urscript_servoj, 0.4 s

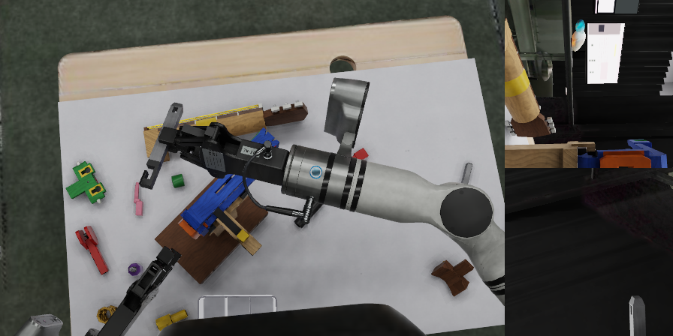R joints 4 113 -118 -101 96 37 29, 311 90 389, 37 92 -10, -27 0 -96, 10. L joints 18 -119 102 21 37 97 -103, 186 129 215, 74 -67 1, -2 0 100, 62. Camera 147 14 1018, 19 -2 -98, -11 -99 0
servoj([0.0757, 1.9756, -2.0524, -1.7687, 1.6736, 0.6499, 0.4987]) # right
rq_move(215) # right
servoj([0.3211, -2.0790, 1.7811, 0.3581, 0.6462, 1.6904, -1.7914]) # left
rq_move(3) # left

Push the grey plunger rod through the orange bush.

servoj([0.1178, 2.0362, -2.1047, -1.6783, 1.7603, 0.5793, 0.2578]) # right
rq_move(255) # right
rq_move(0) # left
